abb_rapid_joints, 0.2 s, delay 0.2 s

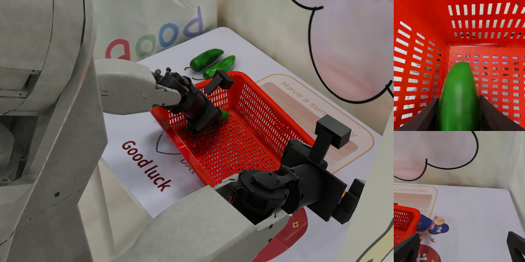R joints 32 -4 -3 125 -4 -26 0, 439 -257 269, 92 -2 -38, -1 -100 2, 89. L joints 2 23 -34 -86 38 35 -32, 543 152 37, 63 4 -78, -11 -99 -13, 41. Torso joints -157. Base. Head 0 61. Camera -75 -506 870, 47 54 -70, 76 -65 0
T_ROB_R: MoveAbsJ [31.8,-3.8,-3.5,125.2,-3.6,-26.0,0.0], vmax, fine, tool0;
T_ROB_R: g_MoveTo 88.9;
T_ROB_L: MoveAbsJ [2.3,22.6,-34.0,-86.3,38.0,35.5,-31.5], vmax, fine, tool0;
T_ROB_L: g_MoveTo 41.0;
Set_torso [-157.4];
Set_base [0.0,0.0,0.0];
Set_head [0.0,61.5];

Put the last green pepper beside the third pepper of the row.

T_ROB_L: MoveAbsJ [2.1,23.8,-34.5,-89.5,39.6,36.8,-32.1], vmax, fine, tool0;
T_ROB_L: g_MoveTo 34.1;
